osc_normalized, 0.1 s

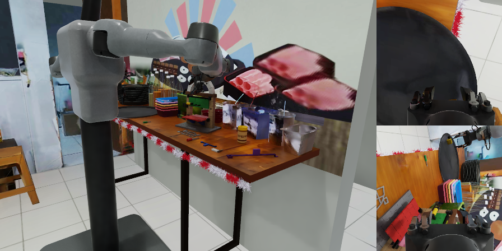R 497 -24 252, 21 87 -44, 14 42 90, 54. L 329 614 92, 9 26 -96, -97 -21 -15, 56. Camera -308 -1114 399, 57 78 -25, 81 -58 1

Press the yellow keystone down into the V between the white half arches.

[-0.012, -0.001, -0.001, 0.107, 0.095, -0.057, -0.22, -0.018, 0.092, -0.019, -0.001, 0.034, 0.073, -0.26]
